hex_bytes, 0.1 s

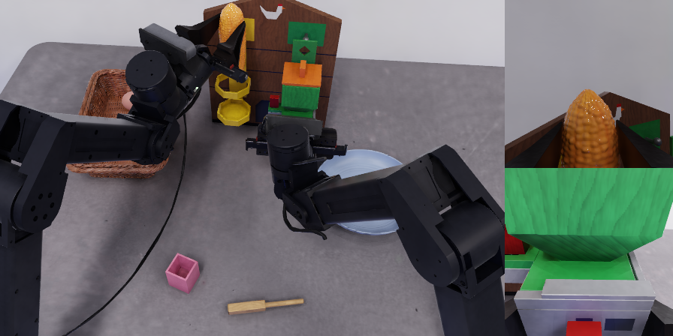R 85 634 636, 11 22 97, 99 0 -12, 60. L -34 456 688, 57 -31 76, 80 0 -60, 41. Camera 743, 0 77 64, 100 0 0

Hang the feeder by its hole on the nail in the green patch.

7F87FC81C8017F47FBCA48057FA801800800800FFF
